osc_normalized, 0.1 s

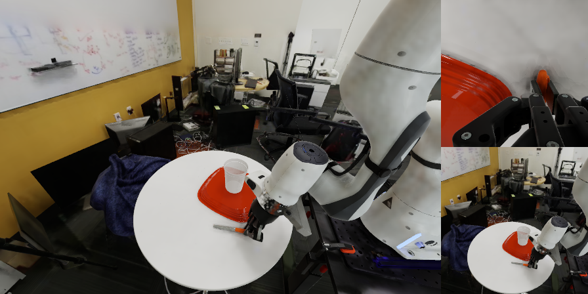R 440 96 14, 25 1 -97, -3 100 0, 12. Camera 489 396 539, 14 -81 -57, -98 -20 3

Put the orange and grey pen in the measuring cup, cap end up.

[-0.002, -0.002, 0.065, -0.010, 0.038, 0.007, 0.99]
